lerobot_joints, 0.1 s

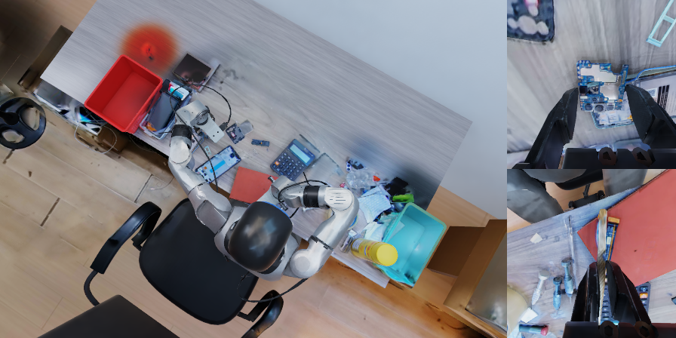R joints -104 -24 101 -29 24 32 50, 143 13 74, -13 2 -99, 31 95 -2, 8. L joints -41 72 -41 52 15 -44 -70, 236 355 18, -2 -6 -100, -97 26 1, 49. Camera 40 35 1218, 13 8 -99, 52 -86 0
{"right_j1.pos": -104.3, "right_j2.pos": -23.5, "right_j3.pos": 101.2, "right_j4.pos": -29.3, "right_j5.pos": 23.9, "right_j6.pos": 32.5, "right_j7.pos": 50.2, "right_grip.pos": 10, "left_j1.pos": -41.1, "left_j2.pos": 71.9, "left_j3.pos": -41.2, "left_j4.pos": 51.8, "left_j5.pos": 15.2, "left_j6.pos": -43.8, "left_j7.pos": -70.1, "left_grip.pos": 59}

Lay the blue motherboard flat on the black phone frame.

{"right_j1.pos": -103.8, "right_j2.pos": -19.1, "right_j3.pos": 97.7, "right_j4.pos": -25.5, "right_j5.pos": 27.6, "right_j6.pos": 37.8, "right_j7.pos": 49.7, "right_grip.pos": 1, "left_j1.pos": -41.1, "left_j2.pos": 72.0, "left_j3.pos": -41.2, "left_j4.pos": 51.8, "left_j5.pos": 15.2, "left_j6.pos": -43.8, "left_j7.pos": -70.2, "left_grip.pos": 45}
